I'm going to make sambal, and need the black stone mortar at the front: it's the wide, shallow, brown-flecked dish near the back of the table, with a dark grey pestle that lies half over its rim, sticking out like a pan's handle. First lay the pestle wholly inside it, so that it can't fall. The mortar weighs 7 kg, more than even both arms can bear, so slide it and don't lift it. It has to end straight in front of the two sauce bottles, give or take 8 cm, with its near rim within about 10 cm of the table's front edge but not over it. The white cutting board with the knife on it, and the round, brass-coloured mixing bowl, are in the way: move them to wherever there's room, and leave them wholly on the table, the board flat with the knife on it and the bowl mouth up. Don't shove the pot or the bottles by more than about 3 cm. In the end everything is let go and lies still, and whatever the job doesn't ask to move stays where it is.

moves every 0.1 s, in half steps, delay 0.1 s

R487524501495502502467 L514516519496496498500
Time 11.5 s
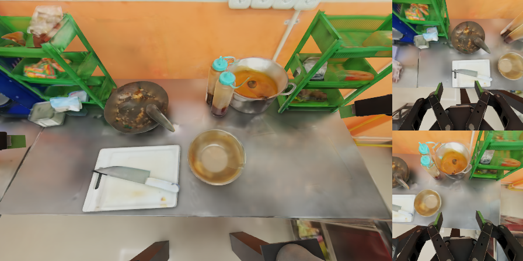C561 R585563297495588547599500510088e585518147 L408563280497589546600500507087e437518134

R474548500489502506467 L527532539493492497500
R462570502485504509468 L541546558489488495500
R450582506482504512485 L552554573487486495500
R444584510483504515500 L556558579485484494500
R440582510482504517500 L556556581486484492500
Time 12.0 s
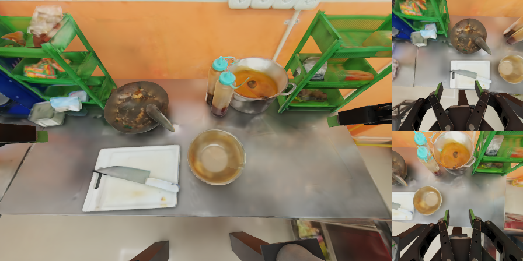C561 R582573296494591541600502509055e585515149 L413569285495591542599500512087e437512140

R439580512482506517500 L555548583486484492500
R442580511482506517500 L555544583486484492500
R442580511481506514500 L557542583486484492500
R442580511481506514500 L556542585487484490500
R442580511481506514500 L556544585487484490500
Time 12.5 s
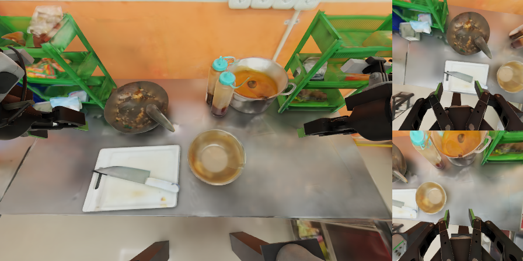C561 R574588296488594531599511507055e587508158 L421580297493594534598500521087e436500157

R442582511481508514500 L554544585487484490500
R442582511481508514500 L553546586487484490500
R442582509481508514500 L553546586486484492500
R442584509481506514500 L551546588488482493500
R444584510481506516500 L549548587488482493500
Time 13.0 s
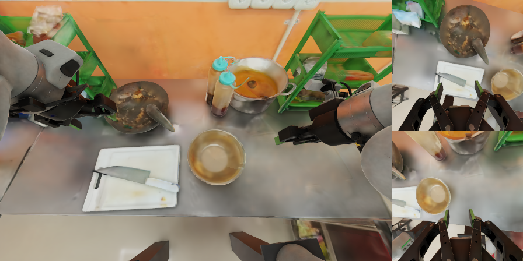C561 R565602296482596521598518503055e589500172 L431589309495597525596498529087e435493178

R444584510481508516500 L546548588487482495500
R446584511479506515500 L545548587487484495500
R448584511480506513500 L542548588486484497500
R448582516481504514500 L543548586486484497500
R449582518482504512500 L543548586486482497500
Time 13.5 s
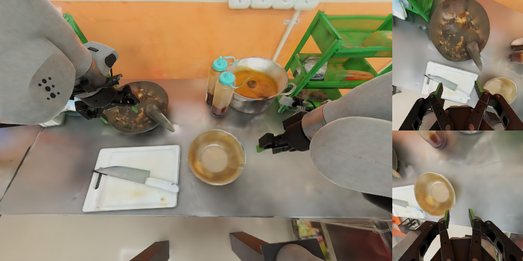C561 R556618295475596511597525497055e589494189 L441599321497598517592496538087e433492199

R451582521482502512500 L542550584486482497500
R466560521488500508500 L542548582484484498500
R478536521491500505500 L542548582484484498500
R490516520 L531532562487488499500
R491500518 L532530560490488498500
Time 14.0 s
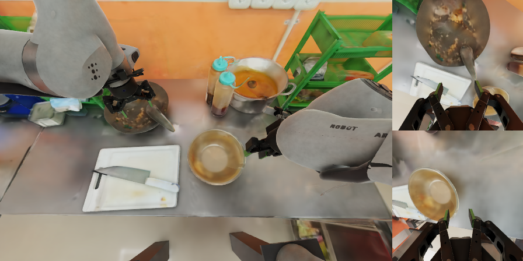C561 R551630296471596502595529493055e585491207 L448609333499600509588497547087e431495219

R490494513 L530526553491490501500
R489494511 L530522549491490501500
R491496507 L523514539493492501500
R494498504 L520512536493494501500
L515510532495494502500
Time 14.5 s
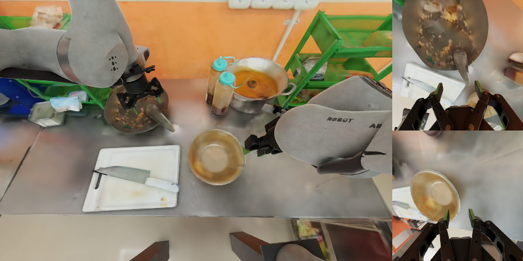C561 R550629298469595503595531492055e585491209 L453615340501600504586497552087e429500231

L513508531495494502500
L512508529495494502500
L511508526496494505500
L509508525496494505500
L509508525496494505500
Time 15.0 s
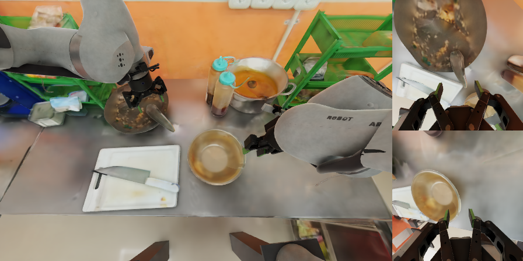C561 R549629298469595502595531493055e585491209 L456617344502600502584498554087e429503236

L509506525497496503500
L504502521
L501500518
L499496513
L498494510
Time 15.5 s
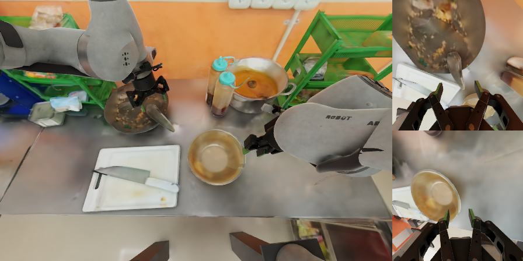C561 R549629298469595502595531493055e585491209 L457619346502600501584498555087e429505239

L499494508498498506500
L497494507498498506500
L499496508
L499498508
L498502504
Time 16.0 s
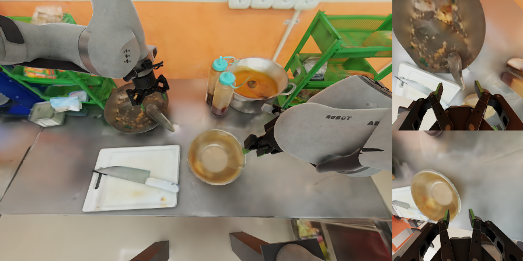C561 R549629298469595502595531493055e585491209 L457618347500600500583500555087e429505239

hold
hold
hold
hold
hold
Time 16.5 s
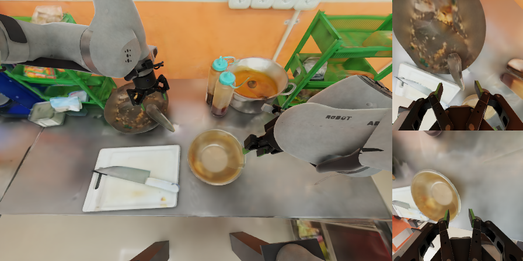C561 R549629298469595502595531493055e584491210 L457619347500600499583500556087e429506241

R491522501 L499524497500494500500
R480546501 L498552495500488500500
R473562502 L496572494500486500500
R474572505 L498580495503486499500
R480568507500498494500 L499574493503488499500
R489550511502500494500 L499550493503492499500
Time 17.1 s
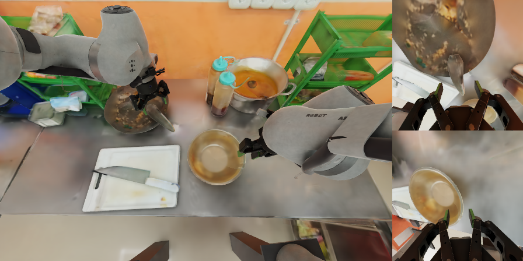C561 R545636297467594502594533492055e581491216 L457627347500600498579501561087e429508243

R491538511 L499538493503492499500
R493530512 L499528493504494500500
R492526510 L497526492504494500500
R493524508 L497526490504494500500
R493524506 L497526490504496500500
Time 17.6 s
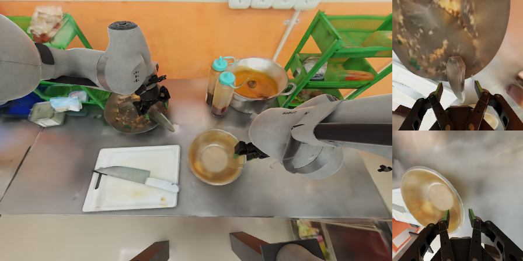C561 R543642298467594502594533492055e576493224 L456634347500600498576502565087e430511247

R493524506 L497526490504496500500
R491524505 L499526491504496500500
R493522506 L499522491
R494518504 L499516493
R498512506 L499510493
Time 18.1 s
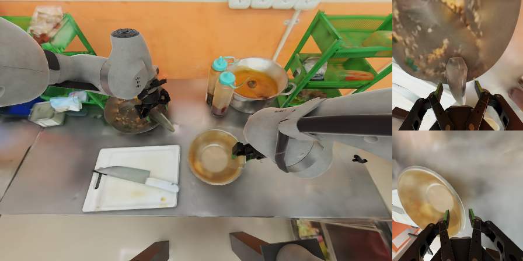C561 R542645298467594502594533492055e573494227 L456638346500600498575502566087e430512248

R498508504 L499506493
R498506504 L499504493
R499504502 L499504493
R500506500 L497504490
R501504498 L497500490
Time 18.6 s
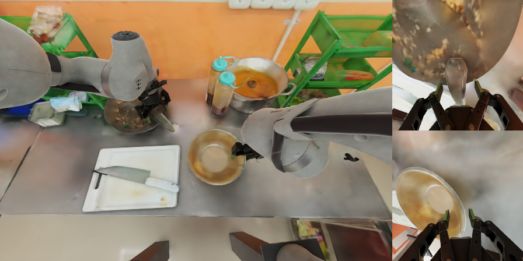C561 R542646299468595503594532493055e572494228 L456639346500600499575501567087e430512248

R501504498 L497496492
L498492495
L497490497
L497490497
L497492497
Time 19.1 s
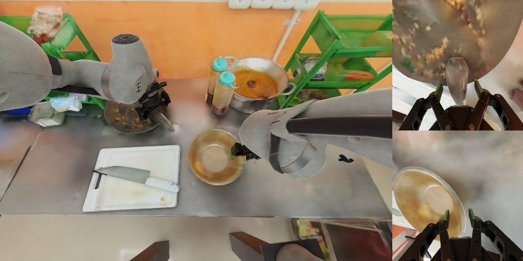C561 R542646299469595503595531493055e572494228 L456639346500600500575500567087e430512248

L497494497
L499498497
hold
hold
hold
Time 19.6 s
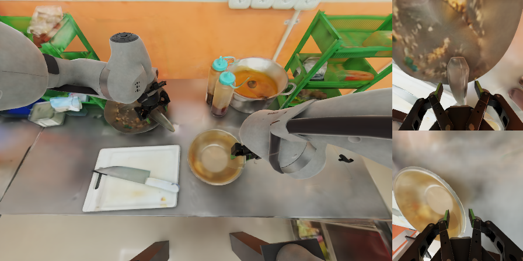C561 R542646299469595503595531493055e572494228 L456638345500600500575500567087e430511247

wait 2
L500502500498498499460
L500502500498498499460
L500502500498500499460
L502502501498500499460
L502502501498500499460
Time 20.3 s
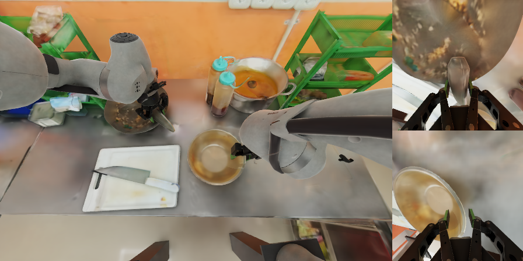C561 R542646299469595503595531493055e572494228 L456638345500600500574500567051e430511247

L502500501498500499460
L502500501498500499460
L502500501498500499460
hold
hold
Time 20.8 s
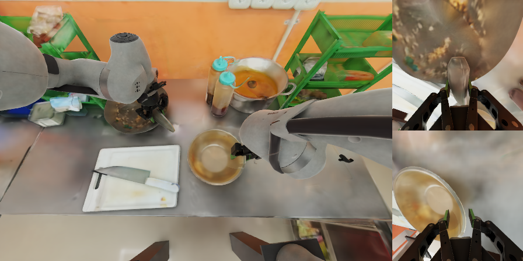C561 R542646299469595503595531493055e572494228 L456638345500600500574500567050e430511247

L503500503
L503500503
L504500506
L504500506
L504474506
L503448508
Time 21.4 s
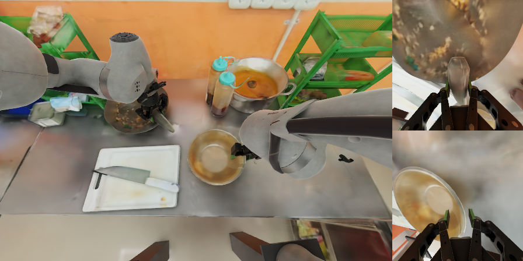C561 R542646299469595503595531493055e572494228 L455638345499600499574501567050e430511247

L487434521
L473426534
L453436546
L436452552505504498490
L427466557505504498490
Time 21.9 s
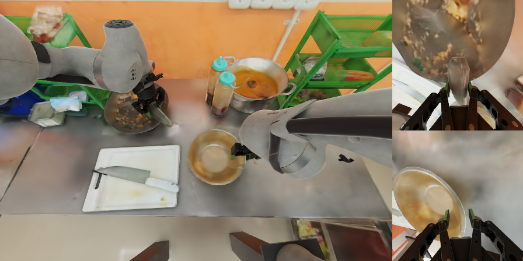C561 R542646299469595503595531492055e572494228 L451632350499600498573502568050e428511247

L427480559
L431488565
L435494569
L438496574502504496490
L440496573502504496490
